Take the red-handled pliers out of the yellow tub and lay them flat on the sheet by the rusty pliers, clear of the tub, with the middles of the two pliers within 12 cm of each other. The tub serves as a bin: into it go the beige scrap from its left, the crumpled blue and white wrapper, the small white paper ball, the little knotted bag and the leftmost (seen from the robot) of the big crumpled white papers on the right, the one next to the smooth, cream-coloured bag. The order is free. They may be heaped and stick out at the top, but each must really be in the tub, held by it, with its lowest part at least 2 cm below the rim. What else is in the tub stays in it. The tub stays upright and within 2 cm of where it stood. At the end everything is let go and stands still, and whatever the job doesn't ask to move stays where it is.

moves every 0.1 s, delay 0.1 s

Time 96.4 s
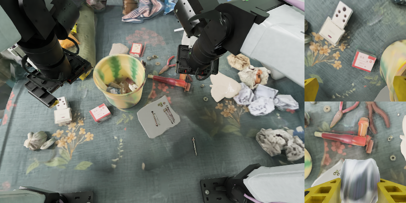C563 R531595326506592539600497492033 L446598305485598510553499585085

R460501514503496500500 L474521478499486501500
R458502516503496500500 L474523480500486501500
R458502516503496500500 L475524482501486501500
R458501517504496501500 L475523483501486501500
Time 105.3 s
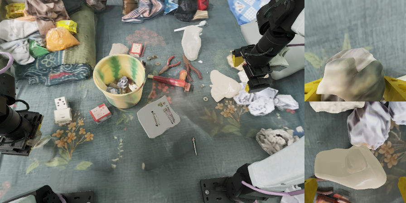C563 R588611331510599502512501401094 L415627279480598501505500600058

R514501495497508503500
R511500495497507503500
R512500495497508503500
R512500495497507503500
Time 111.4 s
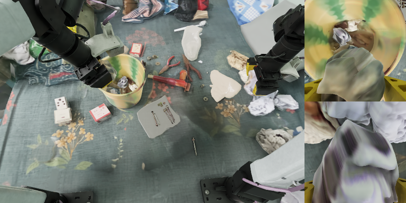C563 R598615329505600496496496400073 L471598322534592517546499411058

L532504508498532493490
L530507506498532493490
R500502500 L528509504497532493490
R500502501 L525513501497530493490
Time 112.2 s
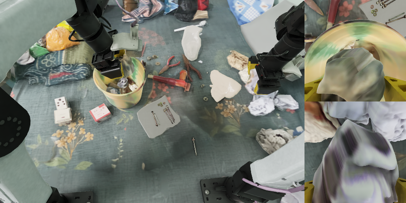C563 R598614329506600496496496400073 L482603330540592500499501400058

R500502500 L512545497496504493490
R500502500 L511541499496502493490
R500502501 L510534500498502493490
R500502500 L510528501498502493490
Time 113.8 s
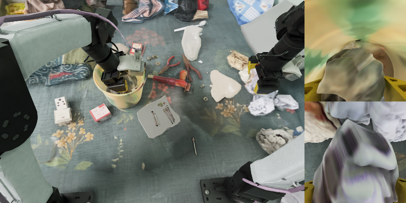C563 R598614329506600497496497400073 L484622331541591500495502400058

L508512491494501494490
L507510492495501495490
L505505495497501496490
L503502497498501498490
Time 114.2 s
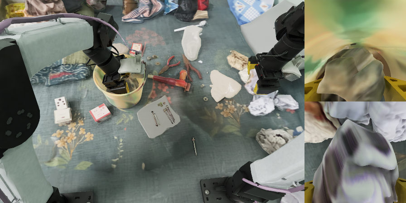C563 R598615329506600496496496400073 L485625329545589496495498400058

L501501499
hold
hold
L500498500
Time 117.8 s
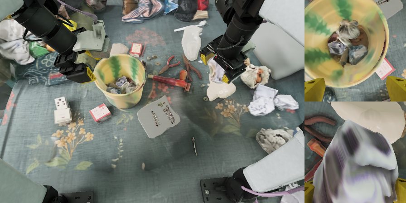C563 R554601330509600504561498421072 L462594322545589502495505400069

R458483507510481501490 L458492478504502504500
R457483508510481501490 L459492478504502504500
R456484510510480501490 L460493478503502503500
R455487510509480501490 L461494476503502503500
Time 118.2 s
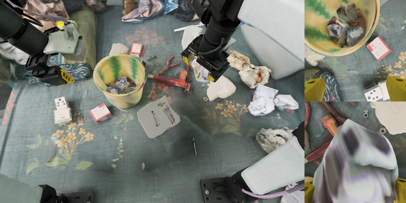C563 R542599330507599510574501433072 L450591318543590507495510401069

R455491510508480500490 L461494476503503503500
R455493510507480500490 L462494475503503503500
R455493509507480500490 L463493475503503503500
R454491509507480500490 L476496479501503503500
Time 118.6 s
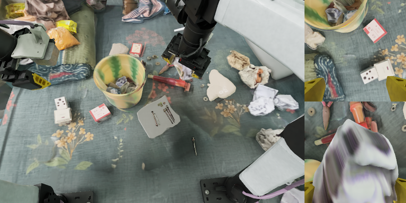C563 R526599331505599516588503452072 L435589314542590512496515401069

R454491509507480501490 L489497484500503502500
R453491509507480501490 L499499488499503502500
R454492508507480501490 L501498490
R453492508507480500490 L501498491
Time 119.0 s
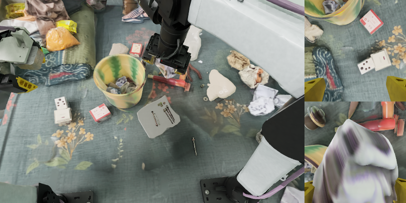C563 R511599332502598520595504470072 L432589312541590512494516401069

R453492507507479500490 L500498491
R453492506506479500490 L500499492
R454493505506479500490 L501500494
R454493505506479500490 L500502497
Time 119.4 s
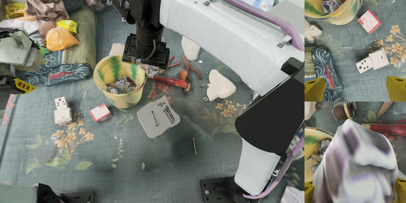C563 R498598333498597524599505488072 L432588310540591512493516401069

R455494503505479500490 L500502499
R459503502503480498490
R464512501501482496490
R478523499498487494490
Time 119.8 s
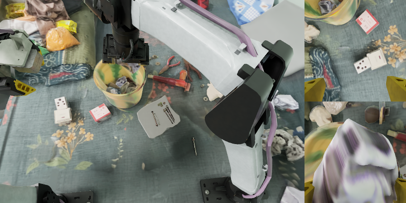C563 R482600334493596527599504510072 L432588310540591511493515401069

R489527499496492494490
R497523499496496494490
R498517500497497497490
R497512501499498498490
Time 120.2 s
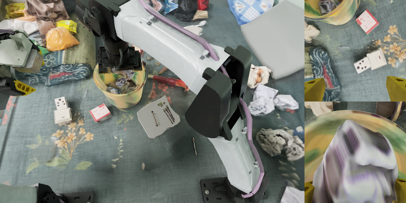C563 R480609334499598522599498515071 L432588310540591511493515401069

R497509501
R497511501500498499490
R497510501
R495507502
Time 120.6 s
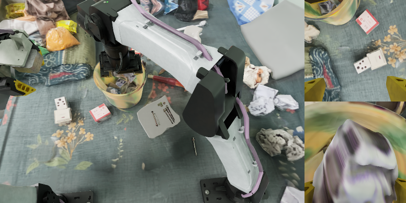C563 R480613333501598520599496515071 L432588310540591511493515401069

R495508502
R496510502
R495509502
R495504503502499502490
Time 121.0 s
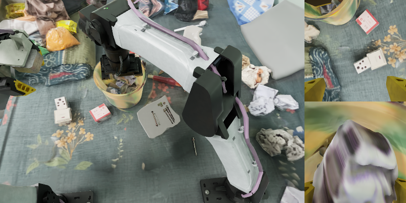C563 R481617333503598519599494516071 L432588310540591511493515401069

R494498503502499503490
R494496503502499503490
R495495503502499503490
R495494502502499503490
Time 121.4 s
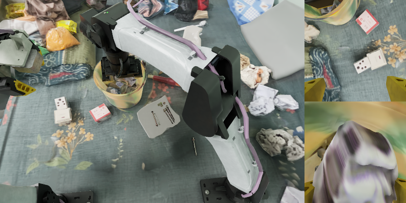C563 R481618333503598519599495516071 L432588310540591511493515401069

R495495502502499502490
R495494502502499502490
R495494502502499502490
R496494502502499502490
R496494502502499502490
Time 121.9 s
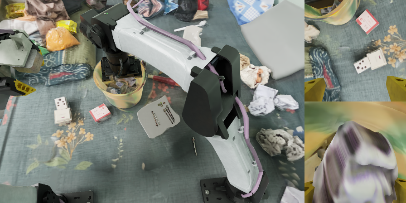C563 R480619333502598519599495516071 L432588310540591511493515401069

R497494502
R498494501
R499495501
R499495501
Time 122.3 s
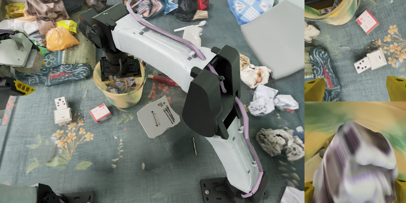C563 R480618333501598520599495517071 L432588310540591511493515401069

R499495501
R499495501
R499495501
R500496500
R500497500
R501497500
hold
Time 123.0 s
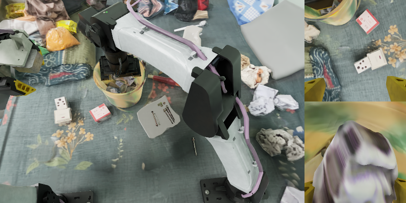C563 R479617334500598521599496517071 L432588310540591511493515401069

hold
hold
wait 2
R501501500499500500515
R501501500499500500515
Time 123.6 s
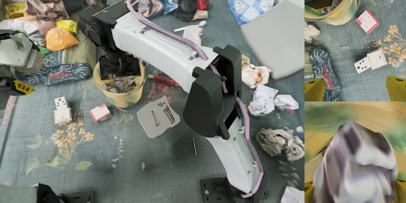C563 R479617334500598521599496517071 L432588310540591511493515401069

R501501500499500500512
hold
hold
hold
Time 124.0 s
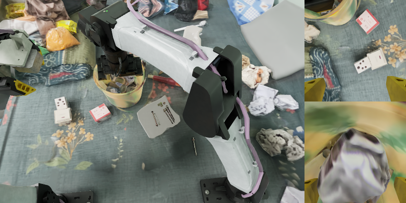C563 R479617334500598521599496517084 L432588310540591511493515401069

R500488499501500502500
R499474499503500504500
R503454497506500507500
R507438496508500510500
R519444490505500506500
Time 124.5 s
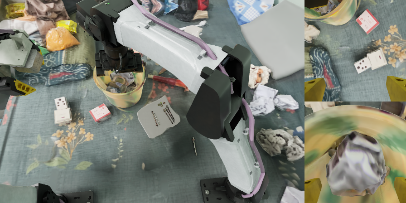C563 R479605334493596527599502517084 L432588310540591511493515401069

R528460485500500501500
R536486481495500495500
R541503480492500492500
R543508480492500492500
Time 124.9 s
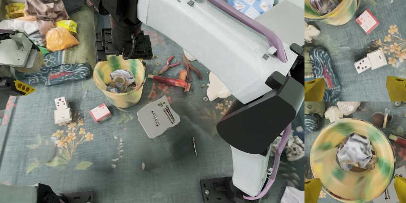C563 R487590329490595530598505517084 L432588310540591511493515401069

R541502480494500494500
R540496481495500496500
R539494481495500496500
R539496481495500495500
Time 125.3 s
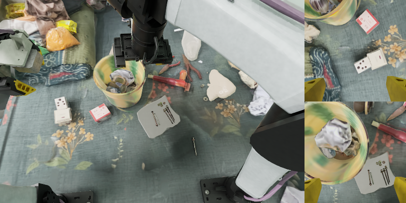C563 R499587324493596528599502517084 L432588310540591511493515401069

R539499480494500495500
R528505485494500495500
R526505486494500495500
R523506487494499495500
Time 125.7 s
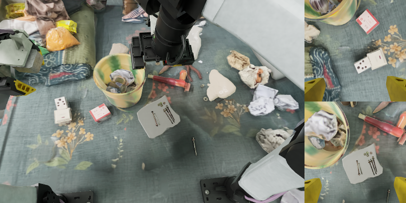C563 R508582320494596527599501517084 L432588310540591511493515401069

R525507486494500495500
R520506489495500496500
R517506490495500497500
R515507491495500497500
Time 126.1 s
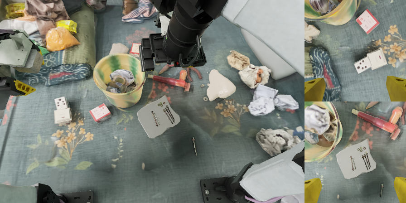C563 R514581317496597526599500517084 L432588310540591511493515401069

R515509491494500496500
R514508492495500496500
R513508492495500496500
R513509492495500497500
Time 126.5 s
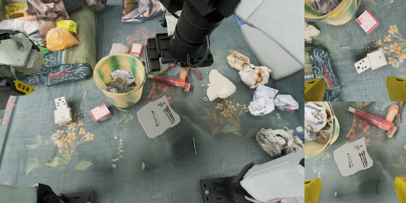C563 R516580316496597525598499517084 L432588310540591511493515401069

R513509492495500497500
R512509492495500497500
R508509494495500497500
R506510495495501497500
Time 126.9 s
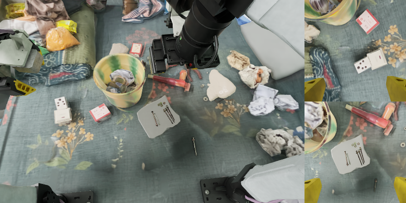C563 R519579314497597525598499518084 L432588310540591511493515401069

R505511496495501497500
R504511497496501497500
R504511497496501498500
R504511498496501498500
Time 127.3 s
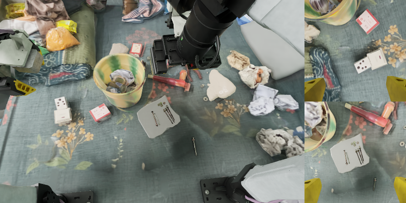C563 R519579314497597524598498518084 L432588310540591511493515401069

R503509498496501498500
R501506499
R500505499
R500504500
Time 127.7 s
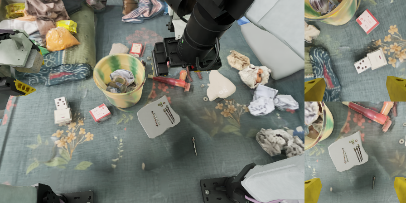C563 R520581313498597522598498517084 L432588310540591511493515401069

R500504500
R500504500
R500503501
R500503501
R499502501
hold
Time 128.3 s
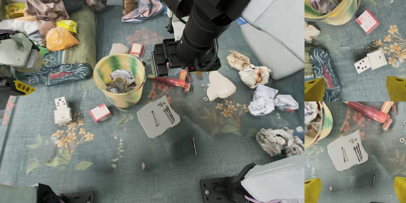C563 R520582313499598521598497517084 L432588310540591511493515401069

hold
hold
hold
hold
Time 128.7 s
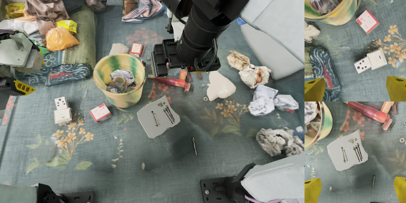C563 R520582313499598521598497517084 L432588310540591511493515401069

hold
hold
hold
hold
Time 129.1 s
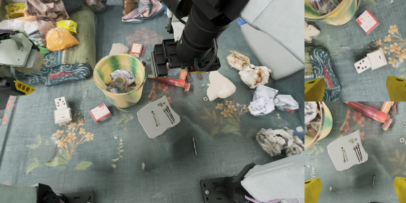C563 R520582313499598521598497517084 L432588310540591511493515401069

hold
hold
hold
hold
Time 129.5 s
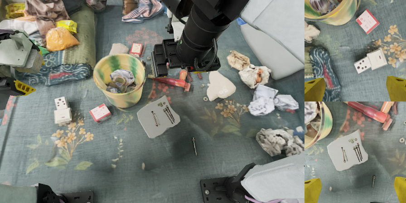C563 R520582313499598521598497517084 L432588310540591511493515401069

done
